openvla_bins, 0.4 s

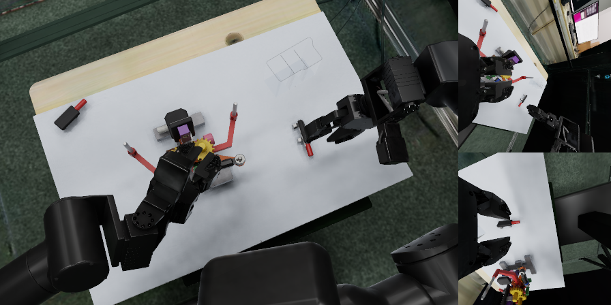R 204 -30 1001, -41 38 83, -90 0 -45, 48. L -50 4 865, 35 -53 77, 89 45 -10, 15. Camera 1046, 1 -28 -96

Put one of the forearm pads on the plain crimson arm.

133 133 141 135 129 117 148 128 128 128 128 128 128 48
